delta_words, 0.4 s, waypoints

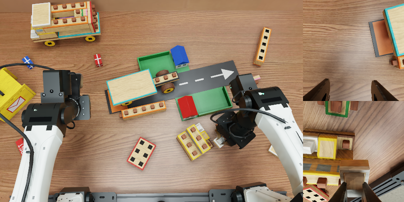R 221 773 154, -20 96 -18, 62 -2 -79, 18. L -215 731 249, -1 91 42, 100 -1 3, 46. Camera 899, 0 94 34, 100 0 0

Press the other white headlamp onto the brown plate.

R left 10 down 43 away 1 cw 5 close 18 L right 0 open 1
